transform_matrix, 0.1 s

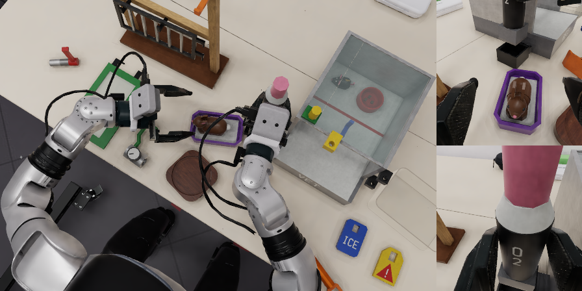R 418 9 142, 94 24 -25, 24 -97 0, 41. L 322 142 104, 58 -77 -26, -80 -60 0, 77. Camera 145 -36 849, 20 12 -97, 52 -85 0
right matrix: 0.238 0.244 0.940 0.418 0.059 -0.970 0.237 0.009 0.969 -0.001 -0.245 0.142; gripper: 0.041
left matrix: 0.153 -0.798 0.583 0.322 -0.207 -0.603 -0.771 0.142 0.966 -0.002 -0.257 0.104; gripper: 0.077

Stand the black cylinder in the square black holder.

right matrix: 0.242 0.245 0.939 0.418 0.060 -0.969 0.238 0.008 0.969 -0.001 -0.249 0.133; gripper: 0.000
left matrix: 0.152 -0.797 0.584 0.323 -0.207 -0.604 -0.770 0.142 0.966 -0.004 -0.257 0.104; gripper: 0.076
